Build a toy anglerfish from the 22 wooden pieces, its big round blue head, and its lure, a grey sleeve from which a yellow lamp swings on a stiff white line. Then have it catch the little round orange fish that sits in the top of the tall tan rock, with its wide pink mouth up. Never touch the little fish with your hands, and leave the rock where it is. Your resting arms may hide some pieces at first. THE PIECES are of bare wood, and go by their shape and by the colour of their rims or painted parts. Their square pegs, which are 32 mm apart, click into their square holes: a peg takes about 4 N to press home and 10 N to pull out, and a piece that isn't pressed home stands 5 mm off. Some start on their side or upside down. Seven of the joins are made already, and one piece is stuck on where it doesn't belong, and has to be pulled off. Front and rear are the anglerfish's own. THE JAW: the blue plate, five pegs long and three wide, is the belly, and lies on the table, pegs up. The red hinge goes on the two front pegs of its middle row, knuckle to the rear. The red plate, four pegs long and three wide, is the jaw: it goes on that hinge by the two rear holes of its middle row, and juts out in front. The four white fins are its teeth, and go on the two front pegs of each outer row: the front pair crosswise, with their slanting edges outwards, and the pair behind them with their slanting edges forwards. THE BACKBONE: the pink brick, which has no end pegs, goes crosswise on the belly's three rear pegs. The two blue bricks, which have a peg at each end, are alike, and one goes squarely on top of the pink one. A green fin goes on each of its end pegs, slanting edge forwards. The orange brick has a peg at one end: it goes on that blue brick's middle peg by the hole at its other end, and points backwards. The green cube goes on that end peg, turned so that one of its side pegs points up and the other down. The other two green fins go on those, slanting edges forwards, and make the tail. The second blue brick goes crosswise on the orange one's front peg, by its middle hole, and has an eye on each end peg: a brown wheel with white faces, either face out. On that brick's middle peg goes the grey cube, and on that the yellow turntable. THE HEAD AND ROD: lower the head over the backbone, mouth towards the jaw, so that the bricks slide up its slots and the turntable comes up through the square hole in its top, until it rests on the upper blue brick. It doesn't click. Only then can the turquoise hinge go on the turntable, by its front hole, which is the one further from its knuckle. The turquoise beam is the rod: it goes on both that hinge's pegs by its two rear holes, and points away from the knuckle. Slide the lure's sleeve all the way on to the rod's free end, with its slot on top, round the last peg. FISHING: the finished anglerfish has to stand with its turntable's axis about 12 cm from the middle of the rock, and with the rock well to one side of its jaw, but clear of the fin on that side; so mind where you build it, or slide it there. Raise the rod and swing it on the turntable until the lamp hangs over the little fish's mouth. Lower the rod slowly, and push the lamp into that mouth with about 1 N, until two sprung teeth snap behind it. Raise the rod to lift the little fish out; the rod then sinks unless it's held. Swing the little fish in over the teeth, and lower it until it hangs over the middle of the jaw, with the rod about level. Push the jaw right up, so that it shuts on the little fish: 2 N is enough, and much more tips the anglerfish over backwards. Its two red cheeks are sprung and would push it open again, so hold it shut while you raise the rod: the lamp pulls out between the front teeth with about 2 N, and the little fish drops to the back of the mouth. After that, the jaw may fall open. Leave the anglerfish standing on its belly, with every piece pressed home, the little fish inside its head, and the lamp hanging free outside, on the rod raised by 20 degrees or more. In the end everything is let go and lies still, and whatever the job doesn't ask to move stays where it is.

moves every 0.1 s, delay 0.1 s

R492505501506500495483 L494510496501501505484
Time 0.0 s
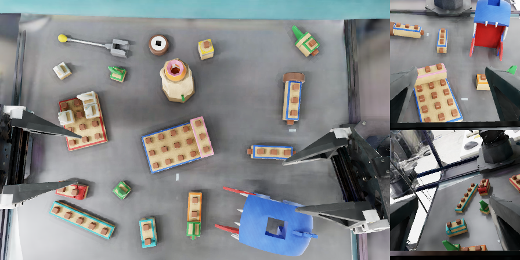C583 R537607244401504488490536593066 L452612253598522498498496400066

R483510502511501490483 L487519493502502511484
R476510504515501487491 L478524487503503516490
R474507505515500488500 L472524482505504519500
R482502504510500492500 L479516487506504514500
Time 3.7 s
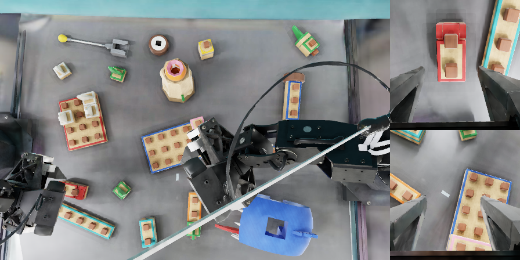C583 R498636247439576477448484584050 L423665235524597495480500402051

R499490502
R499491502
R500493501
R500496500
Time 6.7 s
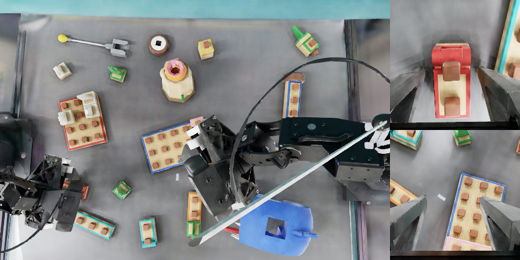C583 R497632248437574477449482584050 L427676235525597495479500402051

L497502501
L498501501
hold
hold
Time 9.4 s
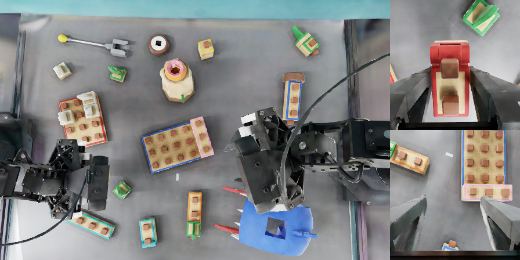C583 R517626252443581489469491595050 L443662244525597500499500400031

R530503501498508494500 L541497517500491499490
R529504500498508494500 L541497516500491499490
R529505501499508494500 L542495517500490499490
R529506501499508493500 L542495518500490499490
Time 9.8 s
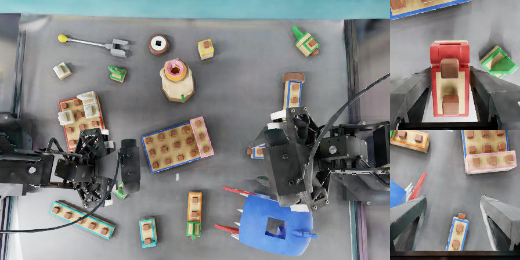C583 R529625253448585494481495598050 L458662250524597503512500401031

R528506501499507493500 L541495517500490499490
R518506500499504495500 L528495511500494498490
R515506499499504496500 L524496509500495498490
R515508500499505495500 L524498509500495498490
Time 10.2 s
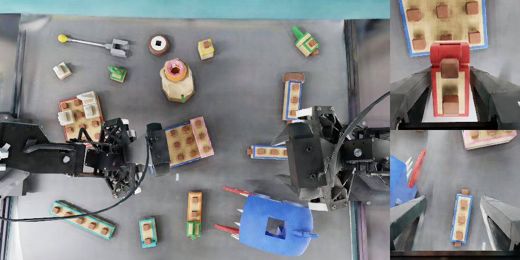C583 R537626254451587497489497599050 L469662255523597505522500402031

R516508500499505495500 L524498510500494499490
R513507499500503495500 L521498509500495499490
R509506498500502496500 L515496506500496498490
R507506498500501497500 L511499504500498498490
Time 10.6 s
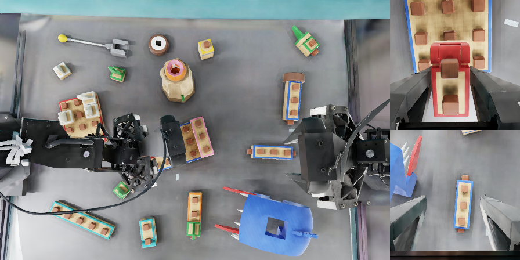C583 R543627255454589499495498600050 L475664258523597507527500404031

R506507499499501497500 L508502502
R505507499499502497500 L507503501500498498490
R505507500500502497500 L507502501
R505506500500502497500 L506502501
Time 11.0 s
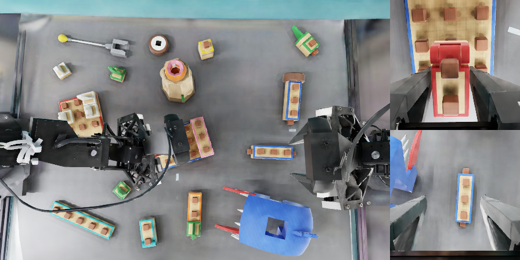C583 R545627255455589499497499600050 L476666259523597507529500404031

R506507500500502496500 L505503501
R504506499500501497500 L504502501
R502505499 L503499501
R500505498 L502498501
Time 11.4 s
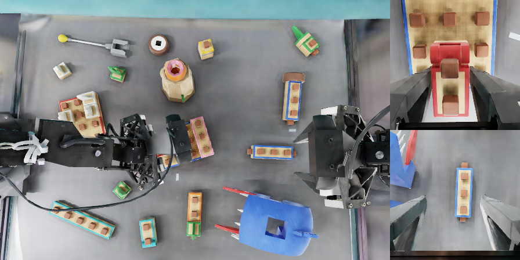C583 R547628255456590500499499600050 L477668259523597507530500404031

R500505498 L502497501
R499505498 L502497501
R499505498 L502496501
R499504499 L502497501
R500503499 L502497500
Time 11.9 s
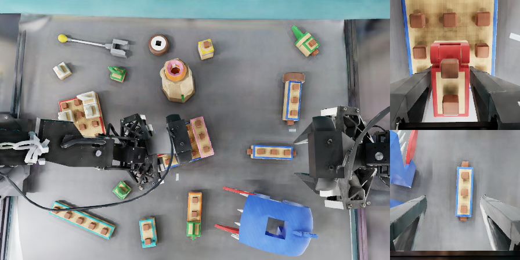C583 R547628255457590500499499600050 L477668259523597507530500405031

L502497500
L502497500
L502497500
L502497500
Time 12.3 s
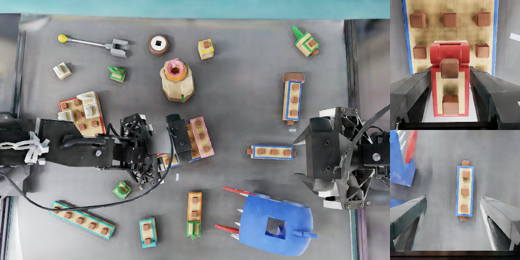C583 R547629255458591500499499600050 L477668259523597507530500405031

L501497500
L500498500
L501498500
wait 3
L500500501
L500503500
L500504500
L499505500
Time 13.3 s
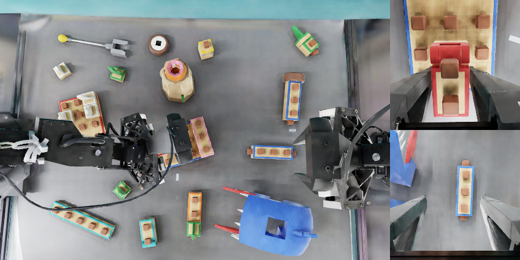C583 R547629255458591500499499600050 L478668259524597507530500405031

L498506500
L497506500
L497506500
L497506500
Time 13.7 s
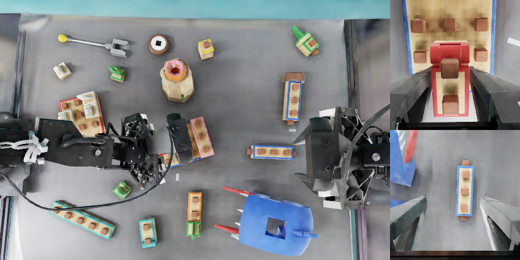C583 R547629255458591500499499600050 L478667259526596507530499405031

L497506500
L496506500
L497505500
L497505500
L498503500
L498502500
hold
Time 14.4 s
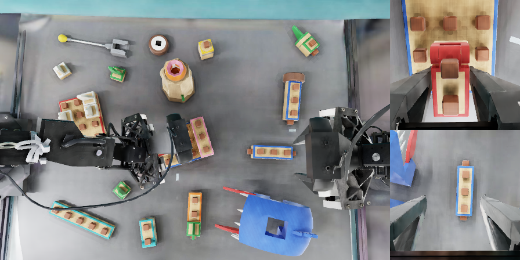C583 R547629255458591500499499600050 L478669259524597507530500405031

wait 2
L499502500
L499503500
L500503500
L501503500
L501502500
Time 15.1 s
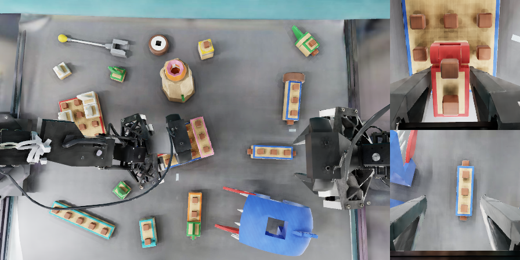C583 R547629255458591500499499600050 L477669259524597507530500405031

L501501500
L501502500
L501502500
L501503500
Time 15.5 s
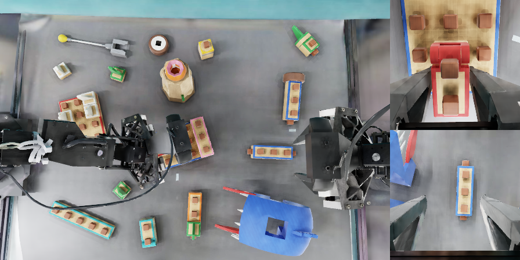C583 R547629255458591500499499600050 L477670259524597507530500405031

L501503500
L500503500
hold
hold
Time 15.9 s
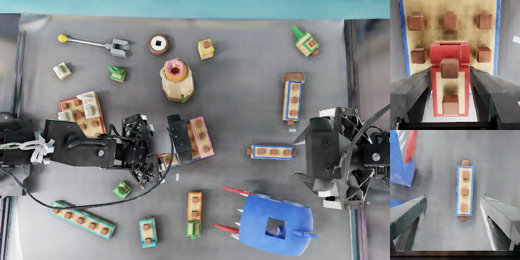C583 R547629255458591500499499600050 L478671259524597507530500405031

hold
L498505500500499501490
L495509500500499502490
L491514500500500504490
L488518500500500506490
L486520500500500507490
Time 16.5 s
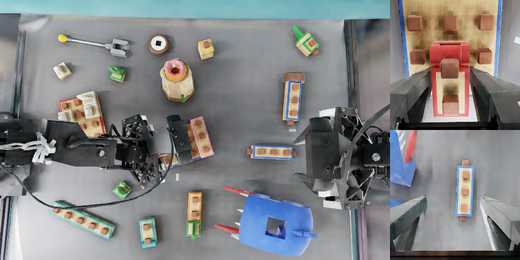C583 R547629255458591500499499600050 L478672259524597508531500405031

L486518500500499507490
L486516500500499506490
L487516500500500506490
L495507499500500502490
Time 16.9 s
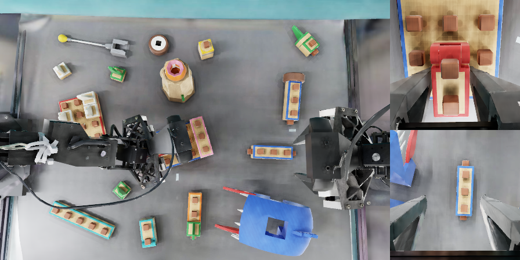C583 R547629255458591500499499600050 L477673259523597508531500405031

L504497499500500498490
L503499499
L502500500
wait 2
L504498507500501498490
L507496514
L509496523500503498490
L510497528500505498490
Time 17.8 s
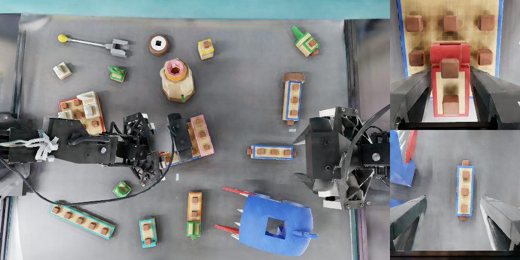C583 R547629255458591500499499600050 L478673260524597507530500404031

L510496523500503498490
L509497521500502498490
L509497519500503499490
L510496519500503498490
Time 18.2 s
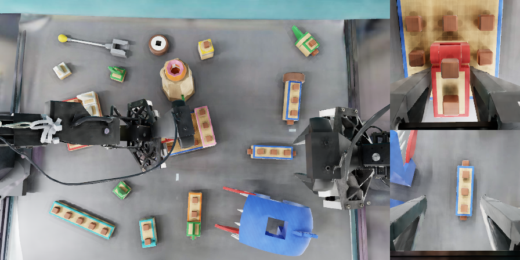C583 R547629255458591500499499600050 L479673267525597506524500403031

L508497517500502499490
L508496514
L507497512500502499490
L507496512
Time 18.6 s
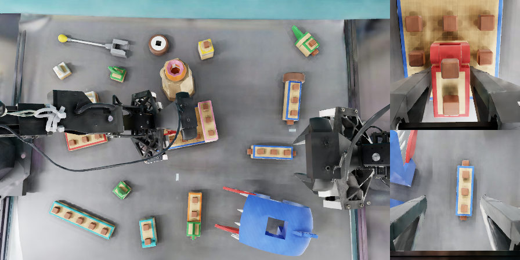C583 R547629255458591500499499600050 L481673272525597505520499402031

L504498507
L502500502500501500490
L502500500
L502500500
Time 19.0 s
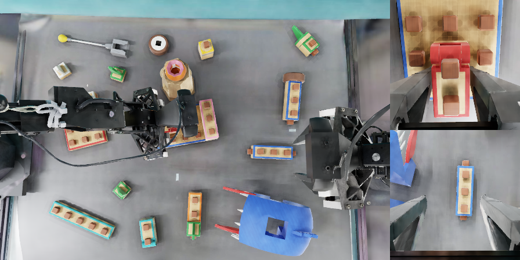C583 R547629255458591500499499600050 L481673273525597504518499402031

L502500500
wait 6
L502500500500501500514
L502500500500501500510
L502500500500501500508
L502498501
L502498501
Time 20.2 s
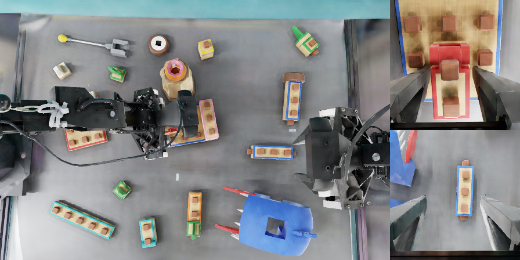C583 R547629255458591500499499600050 L481673273525597504517499402040

L501498500
R492505500499496501500 L498487500
R485509498498491501500 L495476499
R477512499497488503500 L493462498501498498500
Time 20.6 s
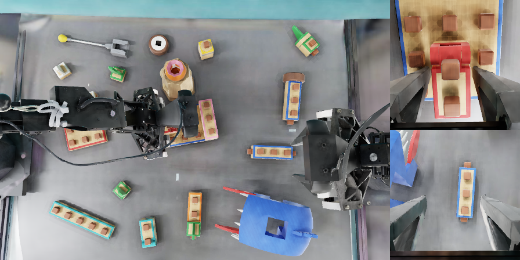C583 R546629254458591499497499600050 L481673273524597504517499402040

R473513500497488504500 L492455496501496497500
R479509501497492504500 L495464496501496497500
R477506500497491504500 L500470485503491496510
R471505499497488504500 L504472473505486495510
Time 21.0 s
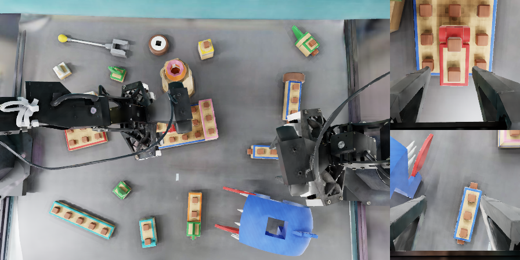C583 R538635253457589489479502598050 L478661273525597506524500403041

R465502499497486505500 L509473462506485493506
R463500499496486506500 L512476458507485493500
R474497501497491505500 L509484472505491495500
R473495502497491505500 L510487472506490495500
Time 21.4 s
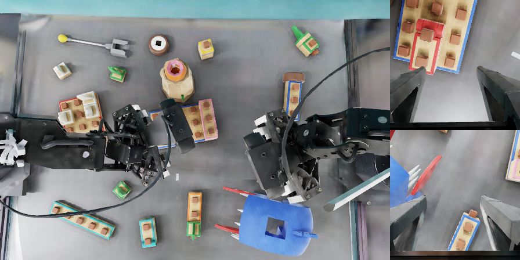C583 R528638251457587477461505592050 L480655262527595518544504410049

R469495500496489505500 L511490470506486494500
R476495501497492504500 L509493474505490496500
R475496501497491505500 L509495469505491496500
R470496500497488505500 L510496468506486496500
